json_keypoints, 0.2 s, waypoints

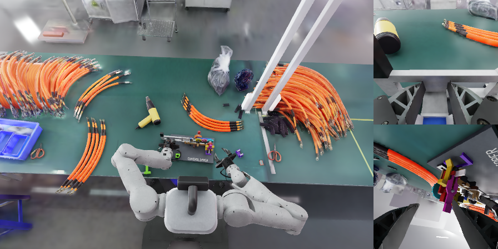R 391 -194 141, 84 36 -40, -49 82 -29, 59. L 523 149 40, 86 -6 -50, -6 -100 0, 33. Camera -104 26 1395, 48 0 -88, 3 -100 1
{"right": {"points": [290.0, -237.3, 188.7, 410.3, -226.5, 152.0, 371.9, -161.9, 129.1]}, "left": {"points": [419.3, 155.4, 100.1, 521.4, 122.3, 40.1, 524.7, 175.2, 40.0]}}

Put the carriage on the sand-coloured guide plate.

{"right": {"points": [302.3, -243.1, 173.8, 418.8, -228.5, 127.3, 375.9, -166.5, 105.6]}, "left": {"points": [419.4, 155.3, 100.3, 522.5, 138.8, 40.2, 523.7, 158.8, 40.2]}}
